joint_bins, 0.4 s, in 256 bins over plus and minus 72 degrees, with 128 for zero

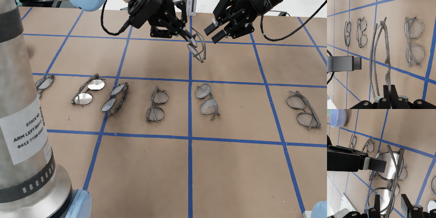R joints 90 -79 107 -107 -43 -23, 493 -42 208, -14 74 -66, 24 -62 -74, 32. L joints -92 -104 -112 -49 43 -190, 525 23 183, 2 -74 -67, -10 67 -74, 4. Camera -134 47 572, 69 4 -72, 6 -100 1

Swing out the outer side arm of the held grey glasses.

128 129 127 128 128 134 58 128 128 128 128 128 128 0
